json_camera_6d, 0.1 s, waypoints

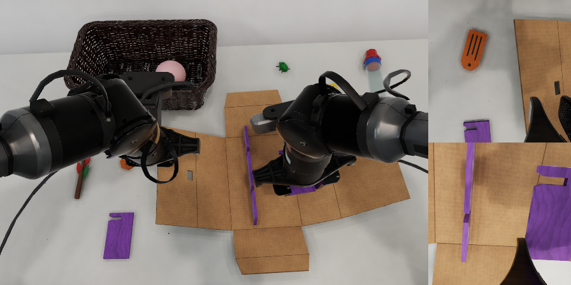R 140 67 583, 16 45 88, 97 -24 -6, 44. L -88 18 574, 6 21 98, 100 2 -7, 18. Camera 625, -5 -50 -86
{"right": {"position": [0.140, 0.067, 0.583], "rotation": [-0.181, -0.863, 0.472, 0.970, -0.237, -0.061], "gripper": 0.044}, "left": {"position": [-0.088, 0.018, 0.574], "rotation": [0.032, -0.978, 0.204, 0.997, 0.018, -0.069], "gripper": 0.018}}

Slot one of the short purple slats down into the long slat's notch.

{"right": {"position": [0.153, 0.066, 0.534], "rotation": [-0.440, -0.830, 0.344, 0.874, -0.484, -0.049], "gripper": 0.038}, "left": {"position": [-0.069, 0.007, 0.556], "rotation": [0.121, -0.978, 0.173, 0.978, 0.087, -0.191], "gripper": 0.018}}
